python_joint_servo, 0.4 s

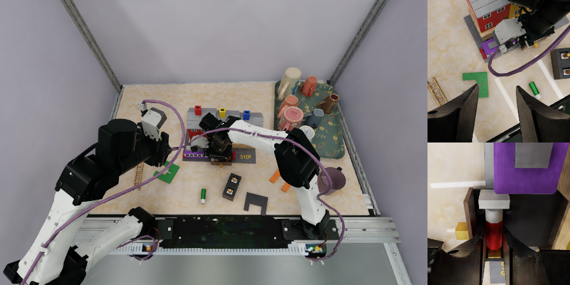R joints 49 122 95 -51 -7 -38, 288 20 34, 3 26 -97, 100 -6 2, 18. L joints -32 48 73 -60 -2 -2, 198 192 301, 72 -40 -57, -48 -87 1, 42. Camera -110 21 863, 50 3 -87, 0 -100 -3
right.servo_j([0.847, 2.129, 1.661, -0.895, -0.123, -0.669])
right.gripper.move(0.018)
left.servo_j([-0.566, 0.842, 1.280, -1.050, -0.035, -0.037])
left.gripper.move(0.042)

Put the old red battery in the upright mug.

right.servo_j([0.846, 2.096, 1.730, -0.984, -0.135, -0.677])
right.gripper.move(0.000)
left.servo_j([-0.617, 0.702, 1.222, -1.231, -0.016, -0.204])
